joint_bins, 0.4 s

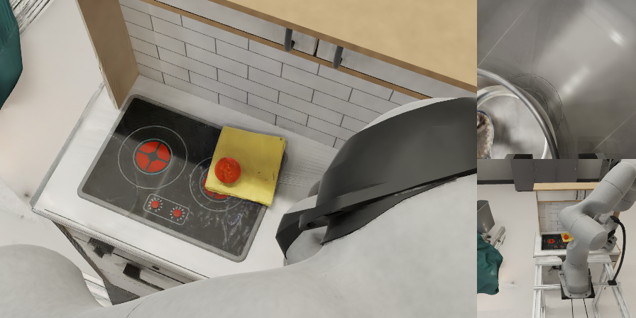R joints -62 45 15 -144 -6 186 46, 316 -248 -14, 14 14 -98, -70 -69 -20, 27. Camera 57 -149 886, 37 16 -91, 39 -92 0

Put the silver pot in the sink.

115 104 138 115 127 116 128 87
